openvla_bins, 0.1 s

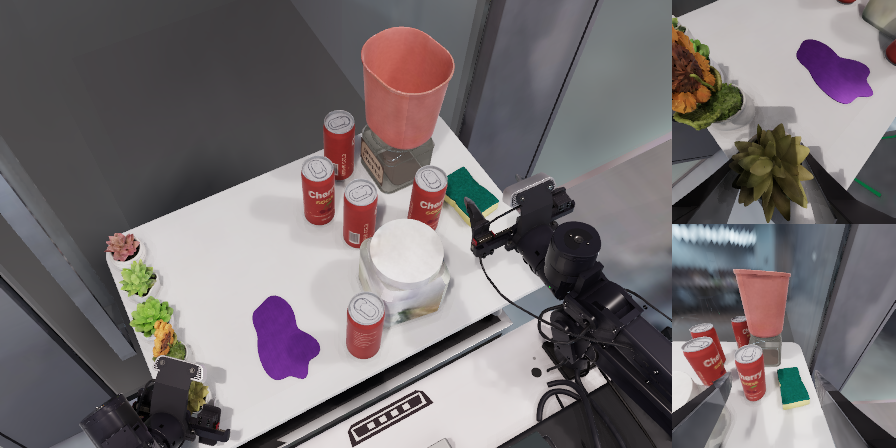R 252 -46 1028, -41 -69 59, 91 -39 17, 87. L -224 274 1016, 18 -18 97, 97 20 -14, 59. Camera 1035, 0 -53 -85

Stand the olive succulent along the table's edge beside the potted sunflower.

128 128 128 128 128 128 253 128 129 129 129 128 129 52
